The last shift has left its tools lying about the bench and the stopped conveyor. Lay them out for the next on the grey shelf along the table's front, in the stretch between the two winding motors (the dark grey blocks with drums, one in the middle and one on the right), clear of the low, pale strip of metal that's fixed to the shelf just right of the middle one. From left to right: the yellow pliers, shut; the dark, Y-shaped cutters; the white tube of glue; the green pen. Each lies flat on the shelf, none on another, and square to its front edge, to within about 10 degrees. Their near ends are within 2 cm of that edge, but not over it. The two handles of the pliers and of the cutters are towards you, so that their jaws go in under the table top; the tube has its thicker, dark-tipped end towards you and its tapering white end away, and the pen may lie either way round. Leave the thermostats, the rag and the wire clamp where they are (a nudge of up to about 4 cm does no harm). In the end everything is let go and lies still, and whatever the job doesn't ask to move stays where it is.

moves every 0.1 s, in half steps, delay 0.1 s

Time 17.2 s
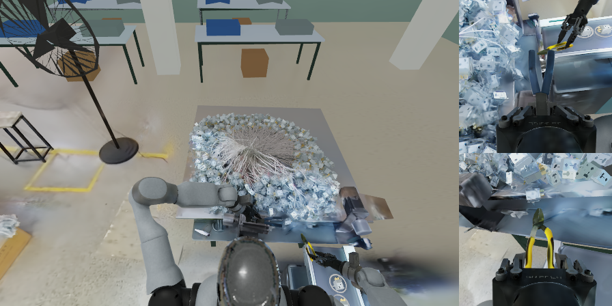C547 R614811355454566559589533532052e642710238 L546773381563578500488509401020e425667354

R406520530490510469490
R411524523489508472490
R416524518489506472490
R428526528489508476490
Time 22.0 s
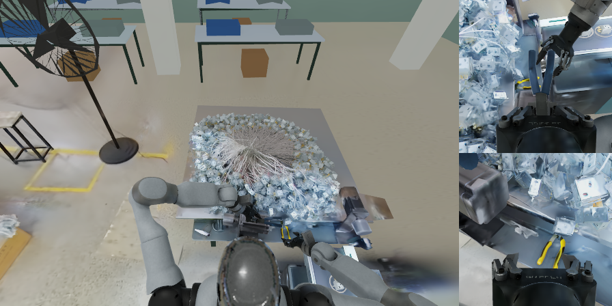C547 R586805378473575561590496544075e651711264 L546773381563578500488509401020e425667354

R489406486509456496500
R487408484505454495500
R487408486505454493500
R488406492504454489500
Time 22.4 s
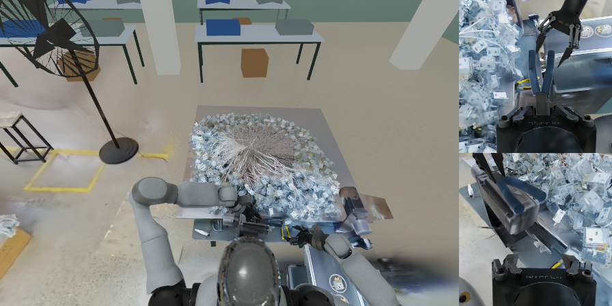C547 R582786374455573552569492572075e648716253 L546773381563578500488509401020e425667354

R480406493502454487500
R474408505499456486500
R470412512499458486500
R453436523497458482500
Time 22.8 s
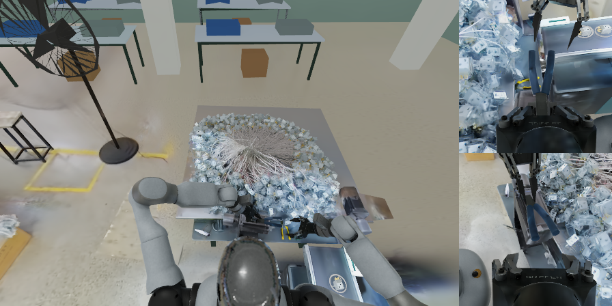C547 R576768372446577534541488591075e650711263 L546773381563578500488509401020e425667354

R439456534494460481500
R440504529493470485500
R454542525494484491500
R469556510493494497500
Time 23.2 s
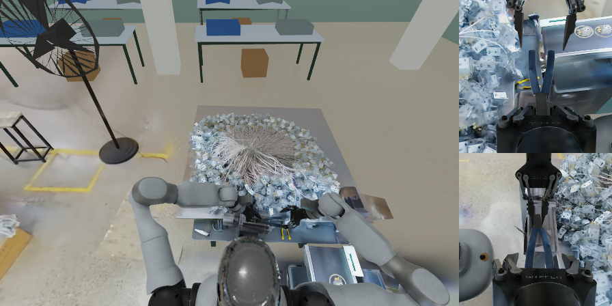C547 R565763378448583520517487598075e652699286 L546773381563578500488509401020e425667354

R478544502
R492524500
R497512496
R500504498
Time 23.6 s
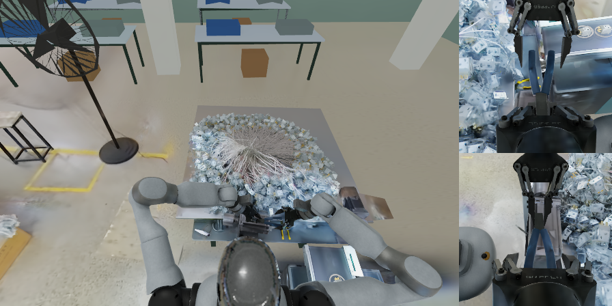C547 R562769379449584517515489598075e651696292 L546773381563578500488509401020e425667354

R500504498
hold
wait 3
R500500500500500500460
R500500500500500500460
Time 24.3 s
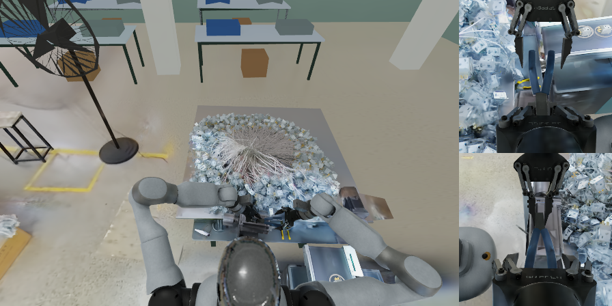C547 R562770378449584517515489598071e651697293 L546773381563578500488509401020e425667354

R500500500500500500460
R500500498500500500460
R500500498500500500460
R500500498500500500460
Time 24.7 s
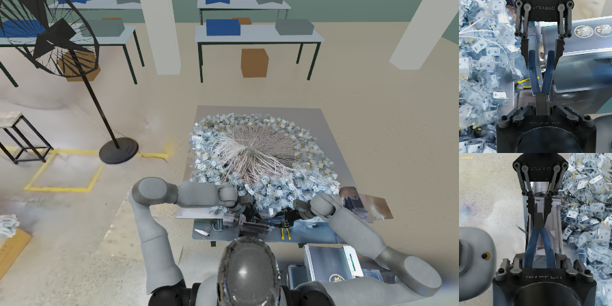C547 R562770379449584517515489598051e651697293 L546773381563578500488509401020e425667354

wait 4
L498498502500500500525
L498498502500498500525
L488484500500500500521
L479472494500502500507
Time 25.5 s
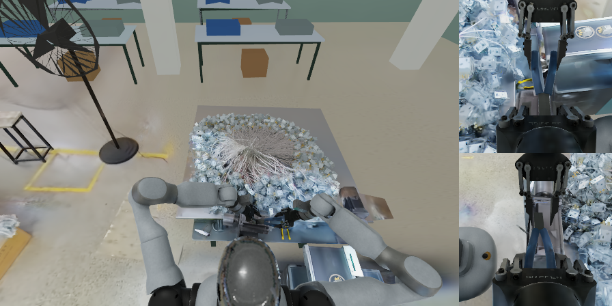C547 R561770378449584517515489598051e651697291 L546772381563578500489509401040e424667353

R519506490503512506490 L458464492503502504500
R535514479504522511490 L441466489503502506500
R546516461504528522490 L417490483502504510500
R546514455507528527490 L398518478502504512500
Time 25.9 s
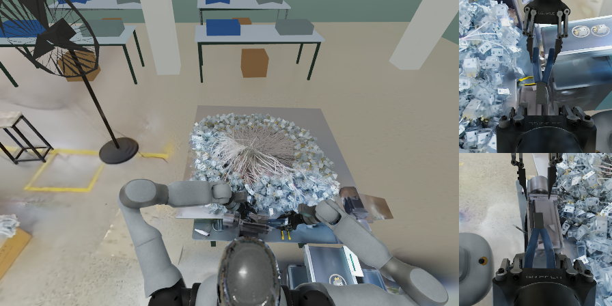C547 R566771376446581524525488596051e651702280 L537765380561579501487511402044e417663348

R553516443508530531490 L389538472503504514500e433506460
R551518438509530535490 L390546468503506514500
R561522432509536537490 L401548470501506514500
R568526430507542539490 L412546474502504512500
